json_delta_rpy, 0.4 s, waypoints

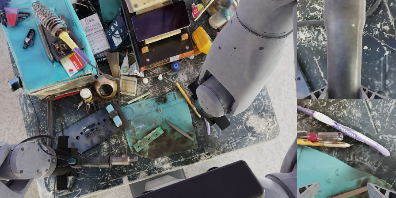R 199 -172 116, 0 0 -100, -95 -30 0, 39. L 180 207 45, -10 -37 -92, -96 27 0, 24. Camera 104 21 908, 22 -7 -97, -32 -95 0

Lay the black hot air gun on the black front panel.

{"right": {"position": {"x": -0.2, "y": 0.0, "z": 0.0}, "rotation": {"roll": 0.0, "pitch": 0.0, "yaw": 0.1}, "grip": 0.48}, "left": {"position": {"x": 0.8, "y": 0.6, "z": -24.0}, "rotation": {"roll": -0.2, "pitch": -0.1, "yaw": 0.2}, "grip": 0.00}}
